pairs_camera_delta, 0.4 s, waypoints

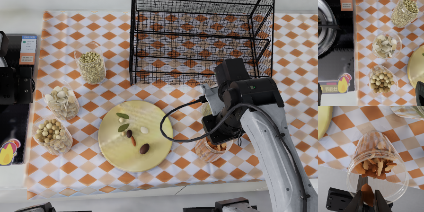R 148 72 754, -7 38 92, 93 -30 19, 14. L -314 -42 618, -6 -8 100, 100 -1 6, 98. Camera 878, 7 -37 -93

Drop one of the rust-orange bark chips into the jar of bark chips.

R: position x=+3 y=-4 z=-2 rotation rx=+2.3 ry=-0.8 rz=-1.5 grip=-6 | L: position x=+0 y=+0 z=+0
